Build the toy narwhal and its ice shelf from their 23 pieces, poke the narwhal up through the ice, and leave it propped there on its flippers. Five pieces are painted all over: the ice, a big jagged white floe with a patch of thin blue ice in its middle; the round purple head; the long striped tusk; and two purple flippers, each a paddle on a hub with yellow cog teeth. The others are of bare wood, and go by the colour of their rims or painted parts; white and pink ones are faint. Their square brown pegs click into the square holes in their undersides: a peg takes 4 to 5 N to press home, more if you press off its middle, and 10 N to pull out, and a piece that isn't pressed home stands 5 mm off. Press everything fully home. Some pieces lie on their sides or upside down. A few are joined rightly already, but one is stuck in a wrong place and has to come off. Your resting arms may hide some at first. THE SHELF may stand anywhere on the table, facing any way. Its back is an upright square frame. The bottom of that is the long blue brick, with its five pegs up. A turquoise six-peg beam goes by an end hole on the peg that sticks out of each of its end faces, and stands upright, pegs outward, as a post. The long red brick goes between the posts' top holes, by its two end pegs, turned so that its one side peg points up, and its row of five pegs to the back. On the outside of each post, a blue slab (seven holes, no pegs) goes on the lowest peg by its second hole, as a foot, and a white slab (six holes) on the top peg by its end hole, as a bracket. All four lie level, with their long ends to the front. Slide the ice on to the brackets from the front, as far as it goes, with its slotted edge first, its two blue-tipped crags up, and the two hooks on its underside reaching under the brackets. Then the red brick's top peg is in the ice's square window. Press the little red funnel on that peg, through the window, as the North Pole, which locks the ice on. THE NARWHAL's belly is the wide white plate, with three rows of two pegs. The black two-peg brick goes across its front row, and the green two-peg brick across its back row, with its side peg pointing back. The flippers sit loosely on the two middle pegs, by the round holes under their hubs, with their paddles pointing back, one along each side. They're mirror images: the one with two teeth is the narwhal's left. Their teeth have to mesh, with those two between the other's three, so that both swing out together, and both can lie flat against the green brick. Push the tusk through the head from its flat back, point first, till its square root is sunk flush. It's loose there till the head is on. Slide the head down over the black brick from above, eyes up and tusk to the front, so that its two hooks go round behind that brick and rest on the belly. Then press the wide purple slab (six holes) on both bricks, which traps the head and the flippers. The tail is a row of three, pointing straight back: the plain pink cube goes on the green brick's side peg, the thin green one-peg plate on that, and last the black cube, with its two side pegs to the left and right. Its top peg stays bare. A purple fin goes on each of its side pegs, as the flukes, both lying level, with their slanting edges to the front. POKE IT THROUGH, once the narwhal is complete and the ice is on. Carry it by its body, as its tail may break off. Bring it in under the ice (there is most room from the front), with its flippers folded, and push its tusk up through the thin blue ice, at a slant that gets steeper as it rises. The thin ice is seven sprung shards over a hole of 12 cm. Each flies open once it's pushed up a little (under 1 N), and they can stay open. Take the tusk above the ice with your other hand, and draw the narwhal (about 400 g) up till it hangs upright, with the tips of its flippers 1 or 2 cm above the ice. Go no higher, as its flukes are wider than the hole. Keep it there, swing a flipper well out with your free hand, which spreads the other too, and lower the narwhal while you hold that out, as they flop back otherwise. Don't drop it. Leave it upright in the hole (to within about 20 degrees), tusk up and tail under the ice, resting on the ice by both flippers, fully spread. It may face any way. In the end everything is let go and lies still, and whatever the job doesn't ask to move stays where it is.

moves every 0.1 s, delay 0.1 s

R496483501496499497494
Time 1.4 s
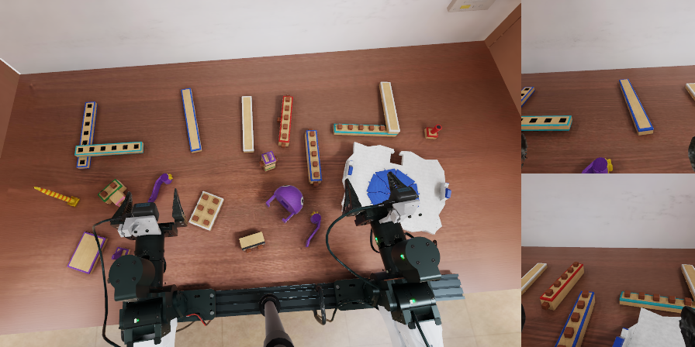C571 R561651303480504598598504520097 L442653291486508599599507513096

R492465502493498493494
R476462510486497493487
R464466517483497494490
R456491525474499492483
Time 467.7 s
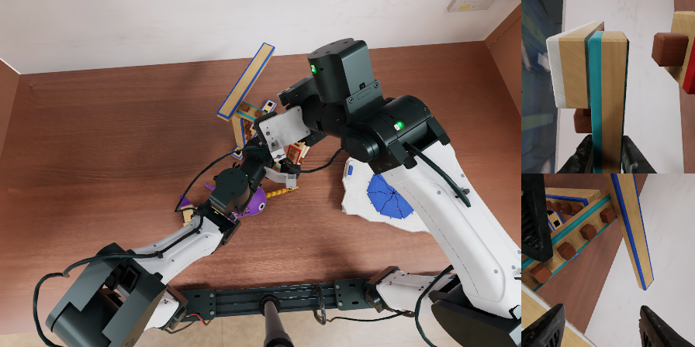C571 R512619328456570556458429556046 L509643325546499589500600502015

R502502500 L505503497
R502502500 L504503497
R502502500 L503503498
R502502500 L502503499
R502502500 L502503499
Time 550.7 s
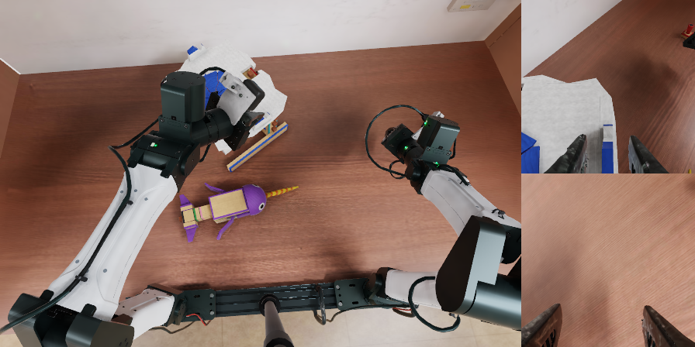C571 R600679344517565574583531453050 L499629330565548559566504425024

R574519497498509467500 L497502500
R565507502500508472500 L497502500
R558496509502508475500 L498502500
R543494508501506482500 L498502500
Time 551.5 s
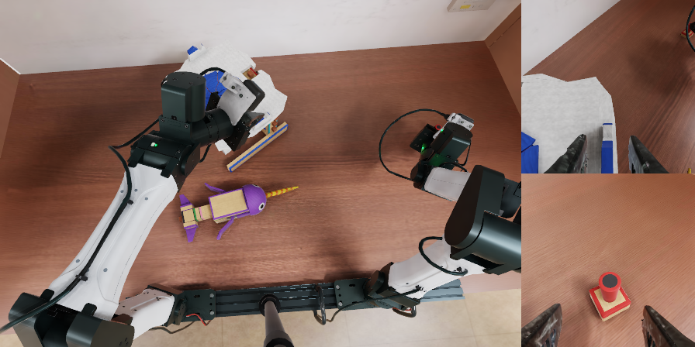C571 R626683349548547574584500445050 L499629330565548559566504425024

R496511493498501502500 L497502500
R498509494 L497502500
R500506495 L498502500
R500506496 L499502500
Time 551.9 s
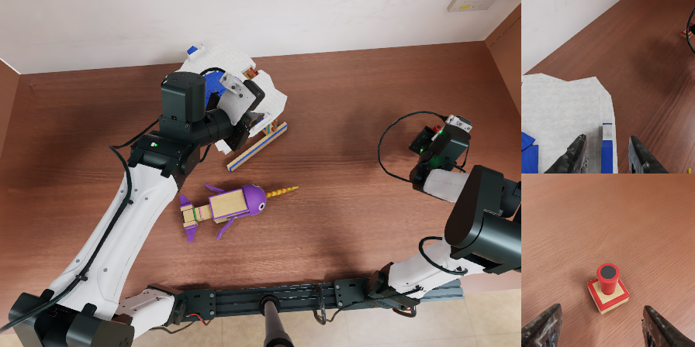C571 R625684348548548573584500445050 L499630330565548559566503425024

R500505496 L499502500
R500505496 L498502500
R500506496 L498502500
R500506496 L498501500
R500506496 L498502500
R500506496 L498501500
R500506496 L498502500
R500504497 L498502500
R501502498 L498502500
L498502500
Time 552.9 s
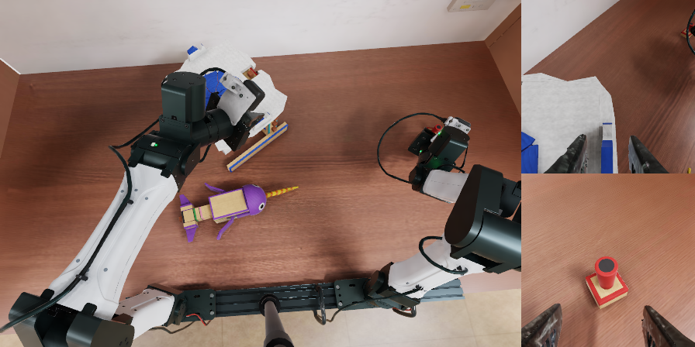C571 R625685347548549573583500445050 L499630330565548559566503425024

L498501499
R510499511501500499500 L499501499
R520497522503499498500
R526492533505498497500
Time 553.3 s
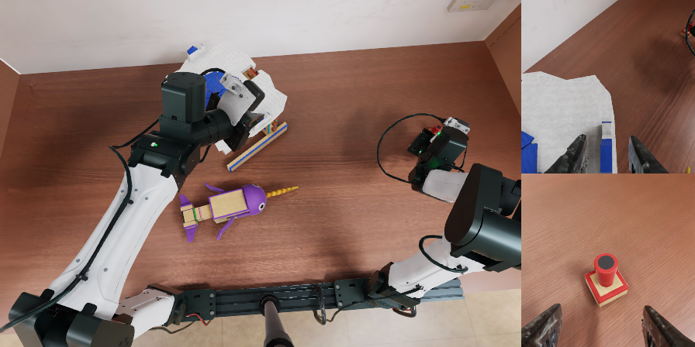C571 R626688349548551572583500445050 L498630330565549559566503425024

R527490534506498496500 L500500500
R523494530505498497500 L501499500500500500500
R518500524503498498500 L501498501501500500500
R513497517502498498500 L501498501
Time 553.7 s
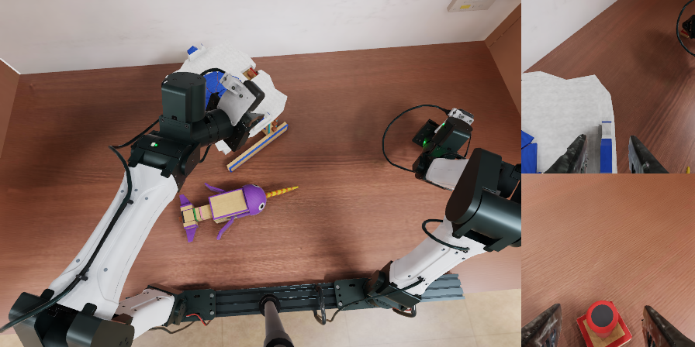C571 R632690357548548573583500445050 L498630330565549559566503425024

R508495510502498498500
R504494505501499499500 L500498501
R502497503
R501499501
R500501500500500500500 L500498501
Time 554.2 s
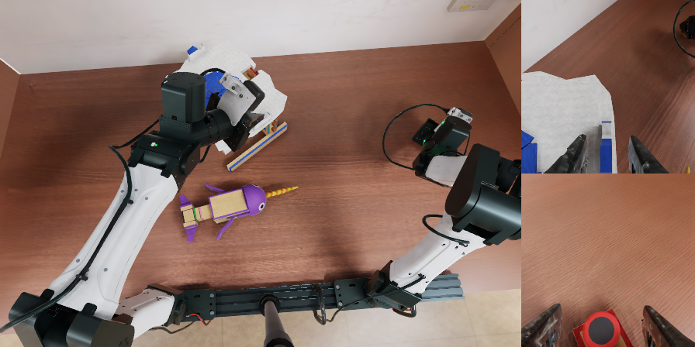C571 R633691358549548573583500445050 L498630330565549559566503425024

R498504498499500501500 L500498501
R497506497 L500499501
R496507496498501501500
R498505497
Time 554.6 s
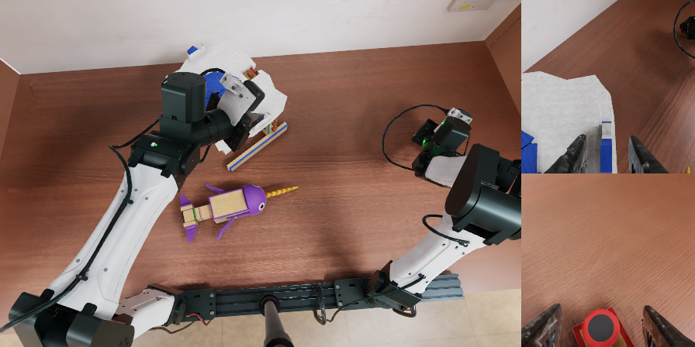C571 R632691357549548573583500444050 L498630330565549559566503425024

R499503499
R498502500
R498502500
R498502500
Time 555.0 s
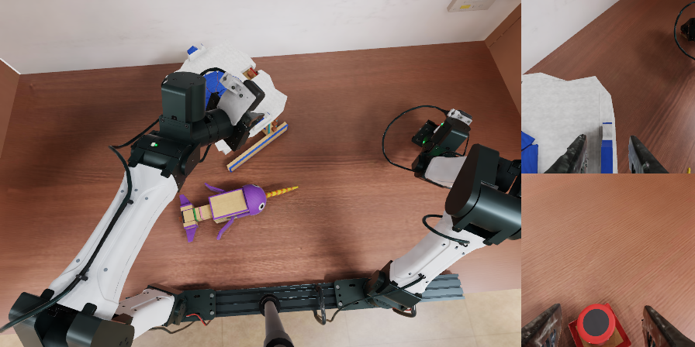C571 R633692357549549572582500443050 L498630330564548559566504425024

R497502500
R498502500
R497502500
R497502500
R498502500
R498502500
R497502500
R498502500
R498502500499499501460
R497502501499499501460
R497502501499499501471
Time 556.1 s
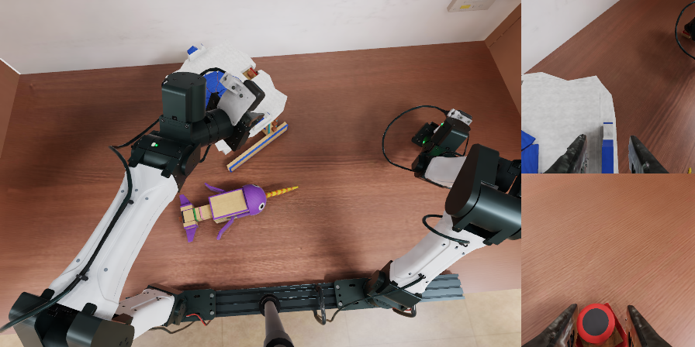C571 R633692357549549572582500443017 L498630330564548559566504425024

R498502501499499501483
R498501501500499501483
R498502501500499501483
R498501501
R498502501
R498502501
R498502501
R498502501
R497502501
R498502501
R498502501
R498502501
R498501501
R498502501
R498501501
R498502501
R496474509502496499490 L489493502498493497500
R494446518505493497490 L479486504496486494500
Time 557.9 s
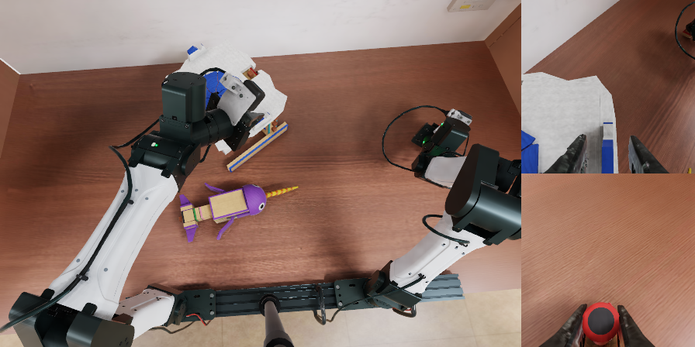C571 R633692357549549572582500443017 L498630330564549559567503426024

R476445511503493498490 L477489502490482490500
R461444506505493498490 L477493499486481488500
R444444507505491498490 L478499498481479485500
R437450504503491498490 L479501499479478483500
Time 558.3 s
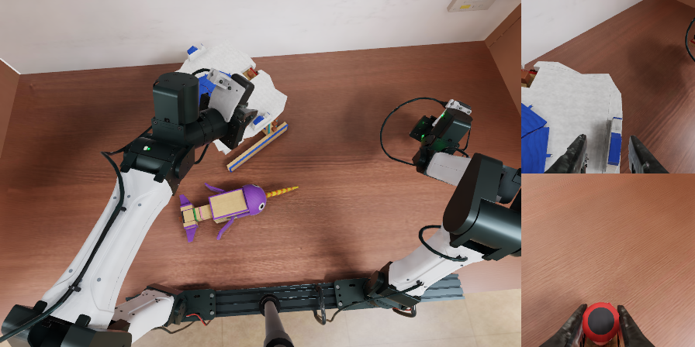C571 R620681358541551575587500451017 L494628330559550563577487438024

R435439513507491498490 L480488502482477480500
R436426520511491497490 L480474505485476479500
R436427518511491498490 L480475504484476479500
R436429517510492498490 L479477504484475479500
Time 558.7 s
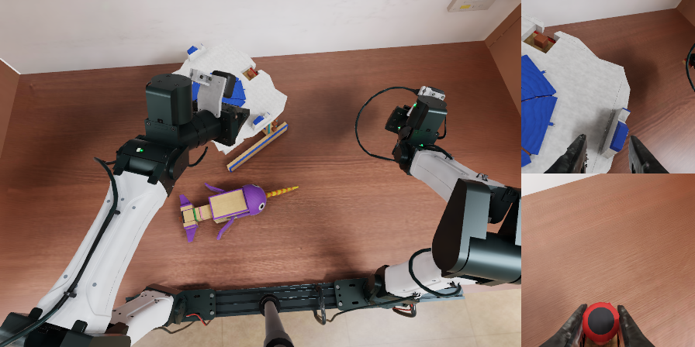C571 R596669361530551581594501465017 L490628331554553565584461461024

R434433514509492499490 L479480504483475479500
R433435513509492499490 L479481503483475479500
R434445513507492500490 L480488506481475479500
R434453513505492500490 L481497509479475480500
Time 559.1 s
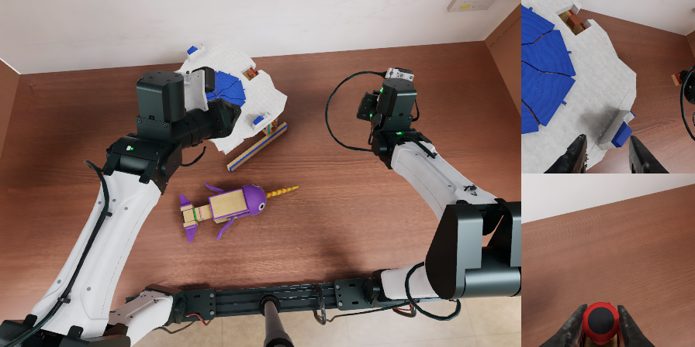C571 R570658364518551584598500479017 L485628331549557566580440492024

R433452513506492500490 L481497509479475480500
R432451513506492500490 L481497509480475480500
R432454513506492500490 L483494506480477479500
R432455512505492501490 L486490504480479478500
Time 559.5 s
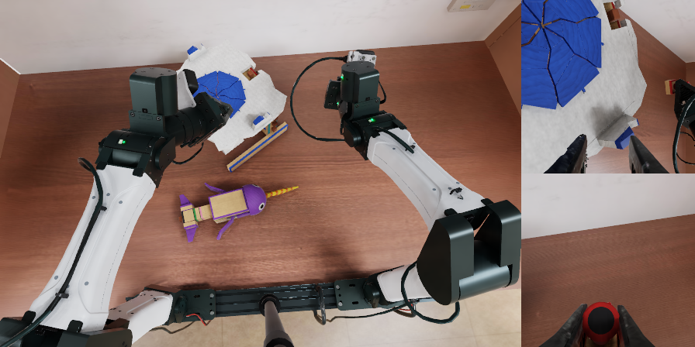C571 R545647366506550586600500493017 L480629331546563563565428525024

R432456512505492501490 L486490504481478478500
R431456512505492501490 L487491504481478478500
R430457511505492501490 L486492504480478478500
R430459511505492501490 L486492505480478478500
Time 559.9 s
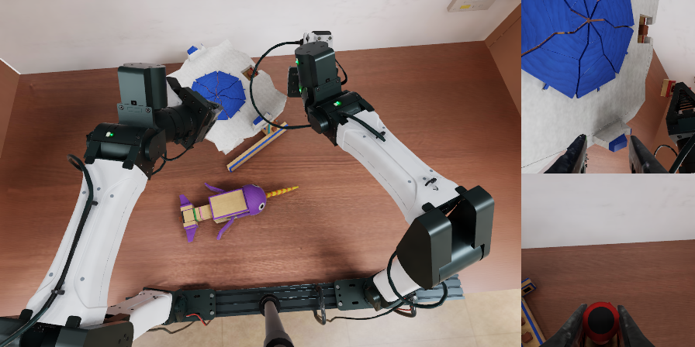C571 R520638369495550586600500506017 L475629331544567559541426553024

R435463510505492502490 L487492505482479480500
R441467509505493502490 L488492504483481481500
R451478507504492501490 L490492504486484484500
R457486505503490500490 L491492504488486486500
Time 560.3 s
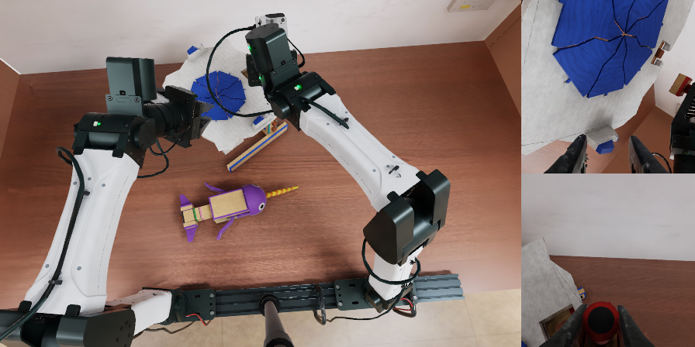C571 R498632371485549586599501517017 L471630332545571555516433573024

R477493500503493499490 L494492504492490489500
R491495496503495500490 L495491504495492491500
R499500499503499500490 L501499502496497495500
R503508500500502499490 L505506499497502498500
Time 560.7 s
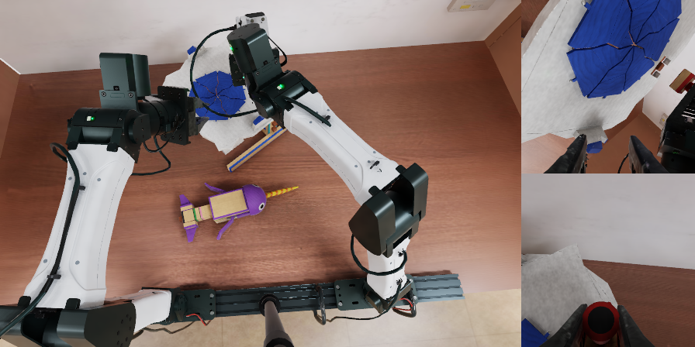C571 R492636371481549585598501521017 L470630332545571554504438579024

R503500501501503499490 L506507499498503499500
R503498502501503500490 L505507499499504499500
R503498501501503500490 L505506499499503499500
R502498501 L504504499499503499500
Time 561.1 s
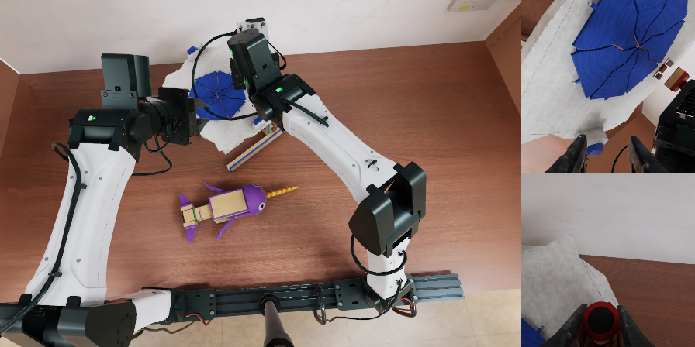C571 R493637371482549585598500520017 L470631332546572553504439579024

R502497501 L504503499499503500500
R502497501 L503502500
R502497501 L503502500
R502497501 L502502500
R502497501 L502502500
R501497500 L502502500
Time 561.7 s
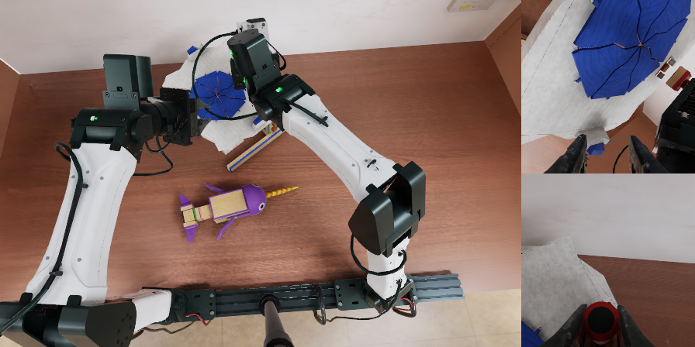C571 R493637372483549586598500519017 L470632332546572552504439579024

R501497500 L502501500
R500497500 L502500500
R499497500 L502500500
R499497500
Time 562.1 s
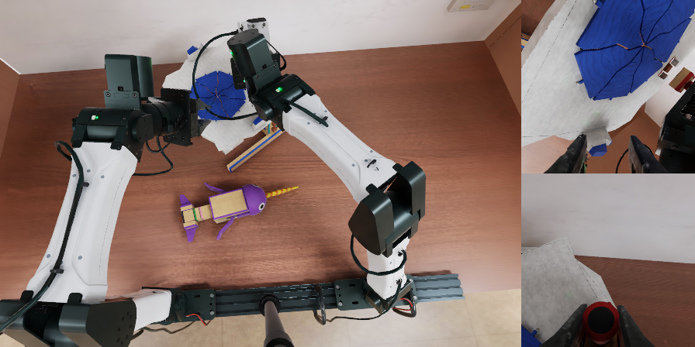C571 R494637372484549586598500518017 L471632332546572552505440580024

R499497500 L501498500
R499497500 L502498500
R499498500 L501498501
R499497500 L501498501
R498501499
R497503499500500500490 L500498500
R496506499499500500490 L500499500
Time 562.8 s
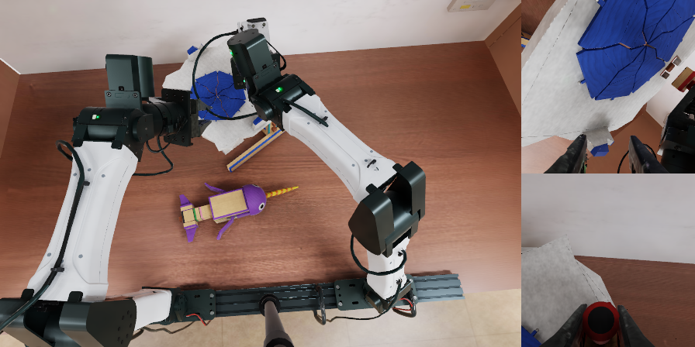C571 R493637372484549586598500518017 L471632331547572551505440580024

R497510499
R497509499498500499490 L500500500500500500500
R498506498
R499504498
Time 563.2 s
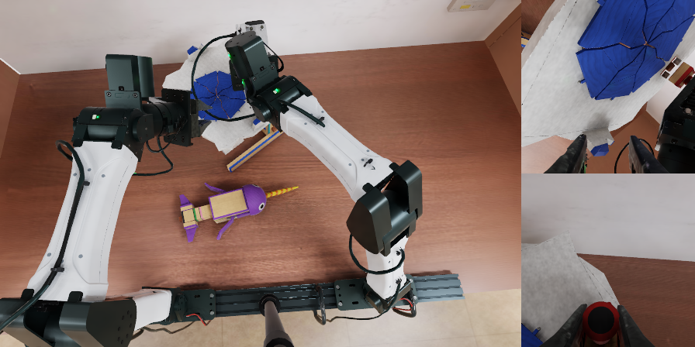C571 R492639372485550585598500518017 L471632331547572551506440580024

R500501499
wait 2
R500504499
R501506499
R501506499
R500506499
R500503500
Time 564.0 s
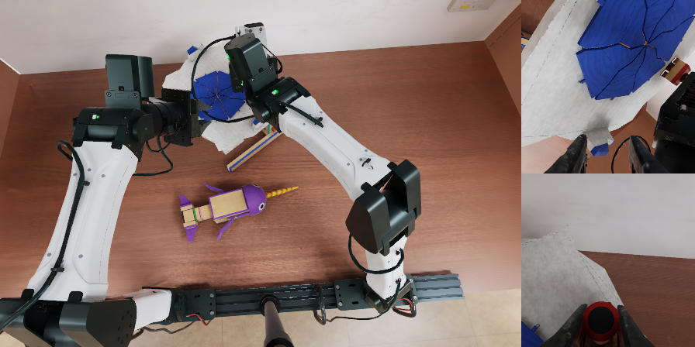C571 R492640371485550585598500518017 L471632331547572551506440580024

R500503500
R500503500
R500503500
R500503500
R500503500
R500503500
R500502499
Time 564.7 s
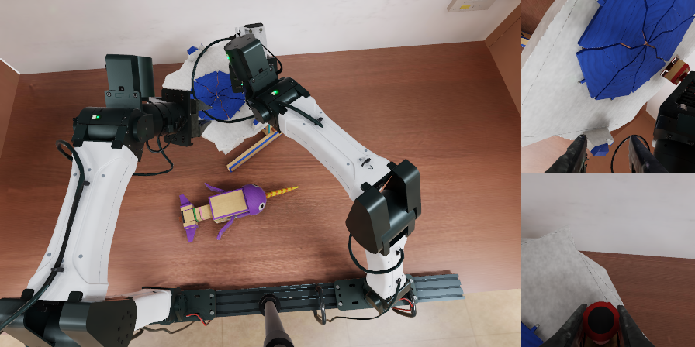C571 R492640371485550585598500518017 L471632331547572551506440580024

hold
hold
hold
hold
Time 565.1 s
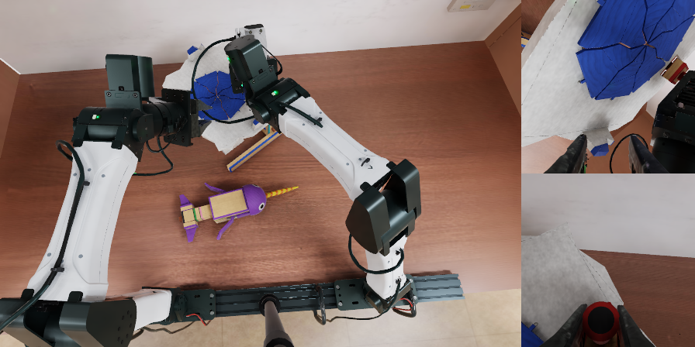C571 R492641371485551585598499518017 L471632331547572551506440580024

R500501500
R499503501499500499490
R499504500
R499504500
R499505501
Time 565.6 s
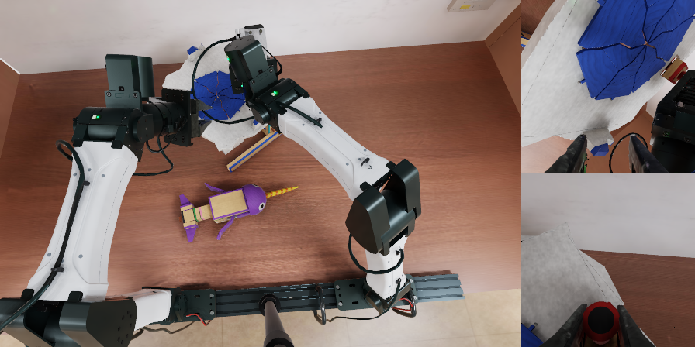C571 R492641371485550585598499518017 L471632331547572551506440580024

R499505501
R499505501
R499505501
R499505501
R499505501
R499505501
R499505500
R499503499
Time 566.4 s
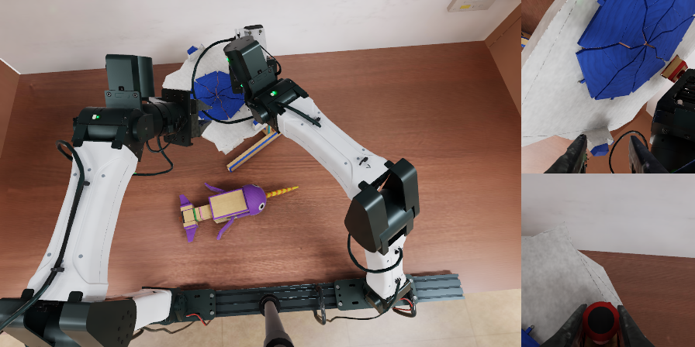C571 R493643372486551585599498517017 L471632331547572551506440580024

R499498498
R499498498
R499498498
R499498498
R499498498
R499498498
R499498499
R499499499
R499498499
R499498499
R499513495497497499490
R498527492494494498490
R499528492493494497490
R498535490491493496490
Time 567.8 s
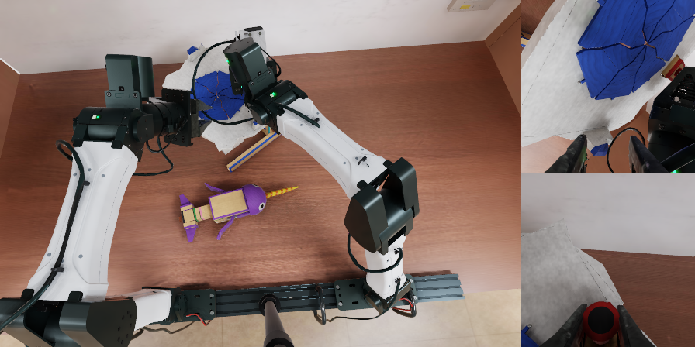C571 R492643372486550585598499517017 L471632331547572551506440580024

R498542489488492495490
R497540489489493496490
R497538489489494496490
R499519494495497498490
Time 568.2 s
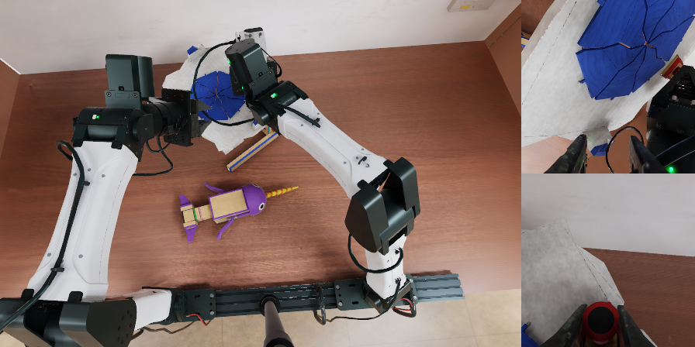C571 R492643372485551585598499518017 L471632331547572551506440580024

R500499499500500501490
hold
R500502498
R500502498
R500502498
R500502498
R500502498
R500502498
R500502498
R500502498
R500502498
R500502499
R500502499
hold
R500501499500500500516 L495497492503504503500
R500501499500500500516 L489494485506508505500
R502470493503500502513 L490498478509517508508
R503435489506500504500 L493500475513524511508
R504422487508500505500 L497505472517532513511
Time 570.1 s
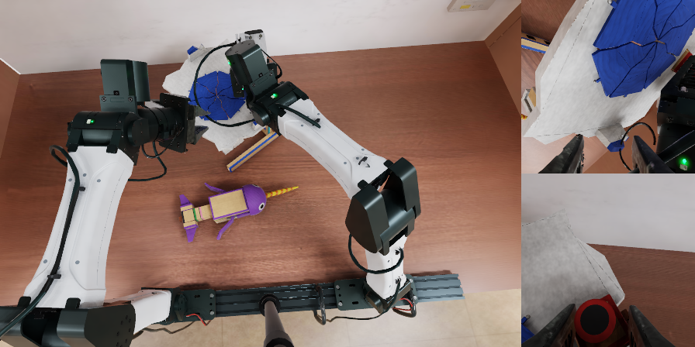C571 R493644369485556582598497519032 L469633327548573548519438576031

R502414491511501507500 L498510470518537515507
R501442498509501505500 L497511469520541516510
R500474505507502503500 L498510471522543517507
R500486506506502501500 L499510471523543517510
